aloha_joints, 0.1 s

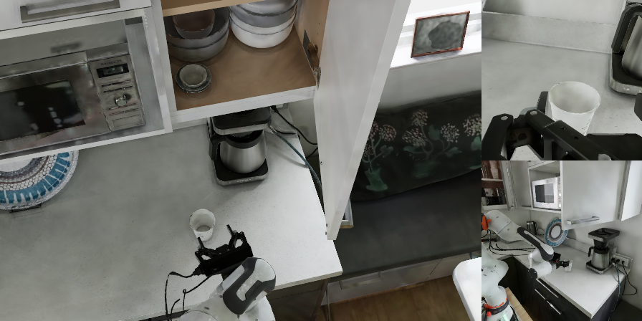R joints -50 -21 29 -161 133 125 33, 509 -90 144, 95 22 -23, 23 -97 2, 87. Camera -223 -19 1735, 51 -11 -85, -20 -98 0
[-0.876, -0.371, 0.503, -2.818, 2.322, 2.180, 0.569, 0.99]

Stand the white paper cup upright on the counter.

[-0.869, -0.408, 0.494, -2.843, 2.284, 2.172, 0.623, 0.99]
